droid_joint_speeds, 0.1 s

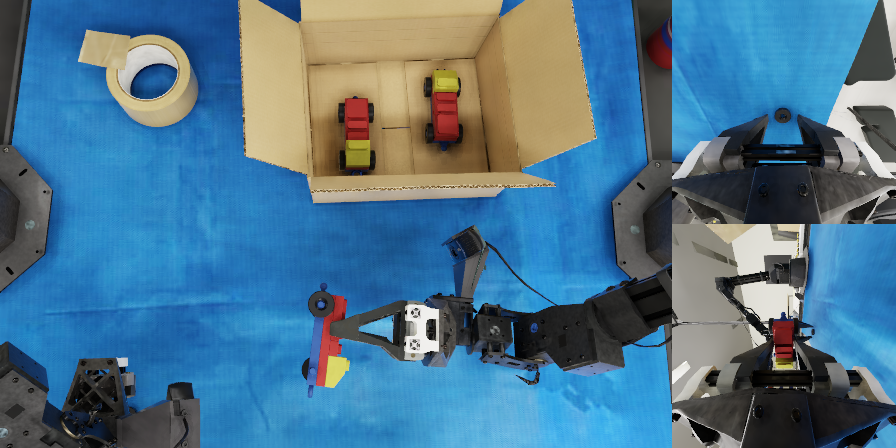R joints 30 20 43 36 -67 74, -133 -8 138, 6 100 -2, 1 -2 -100, 31. L joints -48 10 34 0 45 -53, -244 255 16, 0 0 -100, -100 -7 0, 43. Camera -162 14 789, 21 -2 -98, 2 -100 2

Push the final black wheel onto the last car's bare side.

[0.00, 0.00, 0.00, 0.00, 0.00, 0.00, 0.69, 0.01, 0.00, 0.00, -0.01, 0.00, 0.01, 0.26]
